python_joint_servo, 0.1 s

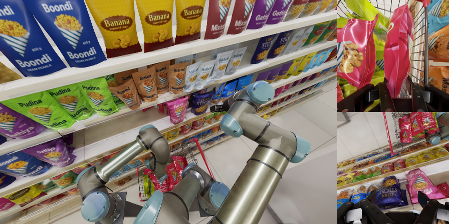R joints 44 -127 111 -96 -70 -42, 373 -366 425, 48 0 -87, -1 100 0, 87. L joints 35 -7 106 -184 -86 10, 376 37 -437, 2 12 -99, 90 43 7, 40. Camera -61 -57 972, 63 -3 -77, -7 -100 -2
right.servo_j([0.768, -2.216, 1.938, -1.670, -1.224, -0.725])
right.gripper.move(0.087)
left.servo_j([0.610, -0.121, 1.842, -3.217, -1.500, 0.174])
left.gripper.move(0.040)

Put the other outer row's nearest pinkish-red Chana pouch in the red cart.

left.servo_j([0.611, -0.111, 1.836, -3.222, -1.500, 0.175])
left.gripper.move(0.009)
